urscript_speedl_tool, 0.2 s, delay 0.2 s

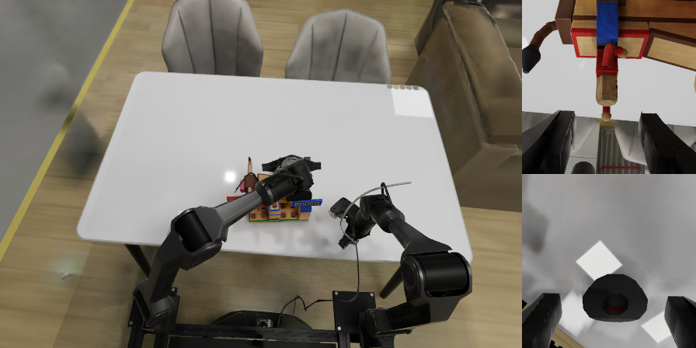R 284 928 328, 0 100 -1, 75 1 66, 74. L 84 776 491, 1 77 64, -100 3 -1, 44. Camera 960, 0 86 51, 100 0 0

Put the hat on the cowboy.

speedl(in_tool([0.000, -0.003, 0.002, 0.00, 0.00, 0.00]), a=5) # right
rq_move(55) # right
speedl(in_tool([0.000, 0.000, 0.000, 0.00, 0.00, 0.00]), a=5) # left
rq_move(133) # left
